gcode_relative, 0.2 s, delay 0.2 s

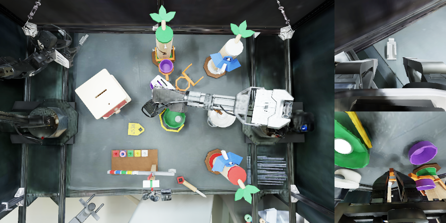R 139 -62 52, 22 -29 -93, 76 65 -2, 11. L 343 389 36, 67 -49 -55, -59 -81 0, 39. Camera 2 -3 852, 6 -3 -100, 0 -100 3

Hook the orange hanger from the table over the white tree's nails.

T1 G91 G1 X-14.4 Y-38.6 Z2.1 A-0.7 B-0.9 C5.3 S0.0
T2 G91 G1 X0.0 Y0.0 Z0.0 A0.0 B0.0 C0.0 S39.8
